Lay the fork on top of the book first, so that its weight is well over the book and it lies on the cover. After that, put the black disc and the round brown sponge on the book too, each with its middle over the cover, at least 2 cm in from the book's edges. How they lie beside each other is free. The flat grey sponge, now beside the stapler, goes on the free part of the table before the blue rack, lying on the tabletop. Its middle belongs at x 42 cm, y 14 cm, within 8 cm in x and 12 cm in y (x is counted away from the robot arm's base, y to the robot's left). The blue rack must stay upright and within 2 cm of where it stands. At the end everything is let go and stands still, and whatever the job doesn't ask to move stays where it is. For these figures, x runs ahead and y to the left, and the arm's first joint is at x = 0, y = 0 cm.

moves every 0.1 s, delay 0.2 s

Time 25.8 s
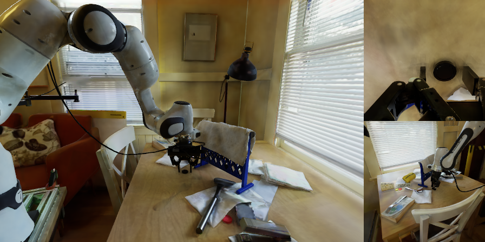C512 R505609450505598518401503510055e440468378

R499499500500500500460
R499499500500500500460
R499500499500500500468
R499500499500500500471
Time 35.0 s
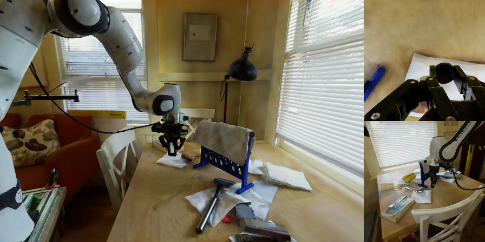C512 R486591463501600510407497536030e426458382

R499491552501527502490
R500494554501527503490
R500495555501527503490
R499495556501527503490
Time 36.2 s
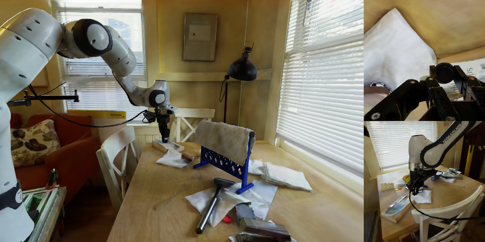C512 R475587504504599512466490593030e418471403

R496499559500523502490
R499499550500518501490
R500505545500512501490
R502510539500507500490
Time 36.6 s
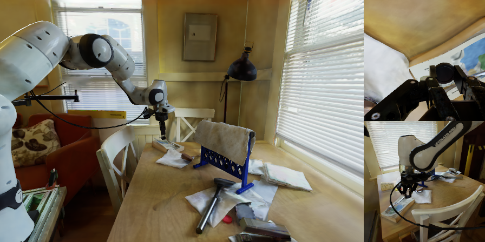C512 R471586518505599511489489599030e416480410

R503512535500504500490
R503511531
R503507525
R504506519
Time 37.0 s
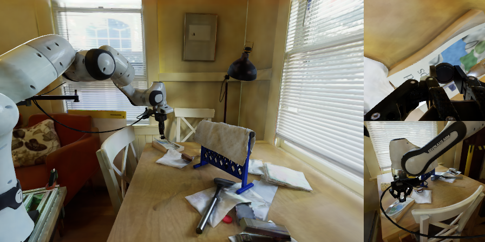C512 R470590526505599511496489599030e415489415

R505506514
R505506510
R504506509
R504505508
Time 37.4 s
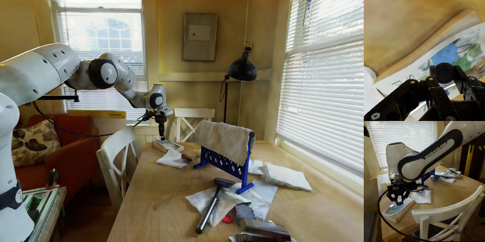C512 R470593530505599512496489599030e416496417

R503505508
R503503507
R503501506
R503499505
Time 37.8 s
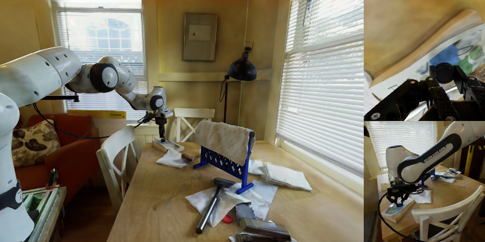C512 R470596531506599512496489599030e416498418

R503499505
R503499504
R503499504
R503499504
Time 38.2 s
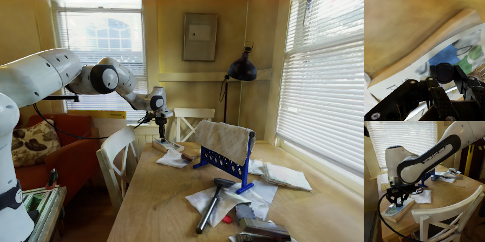C512 R470596531505599511496489599030e416500418

R502499504
R502499504
R501498503
R500498502
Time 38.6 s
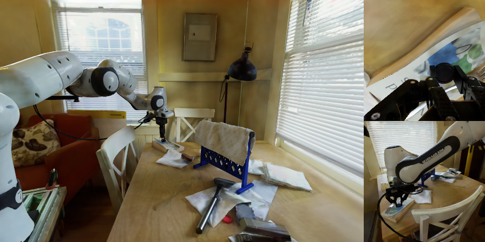C512 R471596531505599511496490599030e416502419

hold
hold
hold
hold
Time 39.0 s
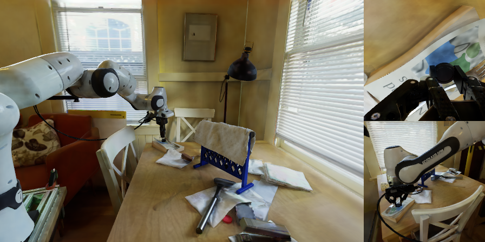C512 R471596532506599511496489599030e416503419

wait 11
R500499499500500501517
R500499499500500500517
R500499499500500500517
R500499499500500500510
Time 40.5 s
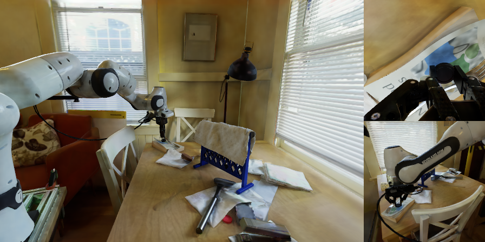C512 R471596532505599511496489599036e416503419

hold
hold
hold
hold
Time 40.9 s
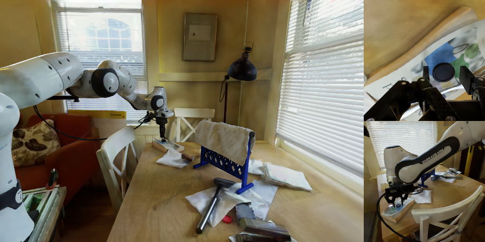C512 R471596532505599511496489599047e416502419

hold
hold
hold
hold
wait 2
